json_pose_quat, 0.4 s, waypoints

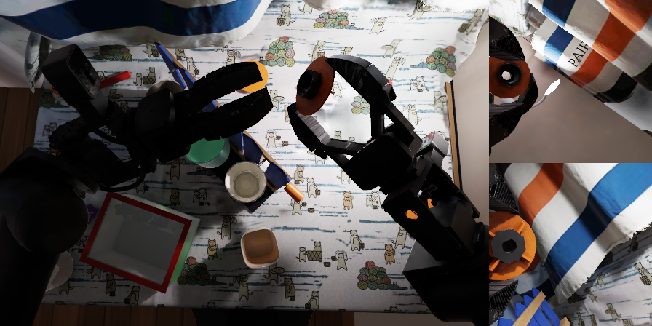R 324 -57 311, 74 67 -2, -41 43 -80, 81. L 307 16 341, 35 -92 17, -80 -20 57, 53. Camera 157 24 691, 15 2 -99, 2 -100 -1
{"right": {"position": [0.324, -0.057, 0.311], "rotation": [0.696, -0.530, 0.479, -0.068], "gripper": 0.081}, "left": {"position": [0.307, 0.016, 0.341], "rotation": [0.606, 0.615, -0.187, 0.469], "gripper": 0.053}}

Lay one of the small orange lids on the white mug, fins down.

{"right": {"position": [0.319, -0.048, 0.322], "rotation": [0.705, -0.510, 0.490, -0.045], "gripper": 0.039}, "left": {"rotation": [0.605, 0.615, -0.187, 0.469], "gripper": 0.052}}
